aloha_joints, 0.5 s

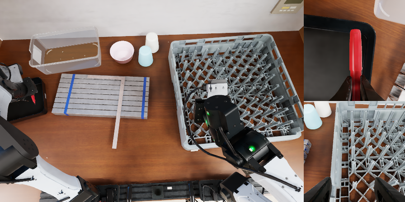R joints 31 56 47 -32 24 19, 293 -157 240, 80 0 -60, 1 -100 1, 47. L joints 36 116 86 -29 5 10, 420 525 102, 46 20 -86, 40 -92 0, 10. Camera 71 25 795, 37 -2 -93, -4 -100 0
[0.625, 2.027, 1.495, -0.509, 0.096, 0.178, 0.11, 0.542, 0.974, 0.821, -0.557, 0.427, 0.326, 0.51]

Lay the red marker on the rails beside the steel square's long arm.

[0.455, 1.810, 1.298, -0.513, 0.064, 0.141, 0.00, 0.542, 0.974, 0.821, -0.557, 0.427, 0.326, 0.52]
